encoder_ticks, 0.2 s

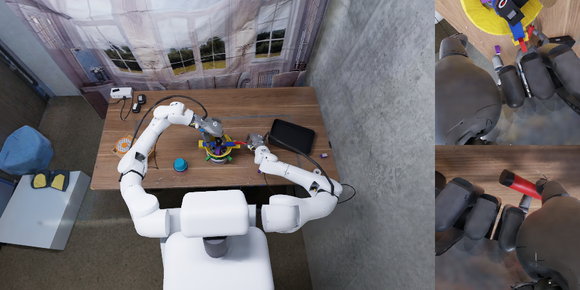R joints -32 -66 -56 -131 16 -59 -15, 514 -193 81, 8 30 -95, -86 50 9, 13, tips -44 -156 227, -46 -179 230, -17 -148 130, 6 -146 128, 25 -145 122. L joints 3 32 49 -82 15 -61 -53, 434 -17 243, 0 0 -100, 28 -96 0, 46, tips -82 139 220, -84 196 220, -37 148 124, -17 150 123, 3 155 118. Camera -130 -5 1335, 46 -2 -89, -5 -100 -1
1689,1296,1414,558,2228,1376,1878,13,-44,-156,227,-46,-179,230,-17,-148,130,6,-146,128,25,-145,122,2082,2413,2609,1118,2218,1358,1444,46,-82,139,220,-84,196,220,-37,148,124,-17,150,123,3,155,118

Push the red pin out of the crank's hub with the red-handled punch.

1786,1225,1382,552,2186,1473,2049,0,-45,-156,228,-46,-178,230,-17,-148,130,6,-146,128,25,-145,122,2082,2413,2609,1118,2218,1358,1444,46,-82,139,220,-84,196,220,-37,148,124,-17,150,123,3,155,118
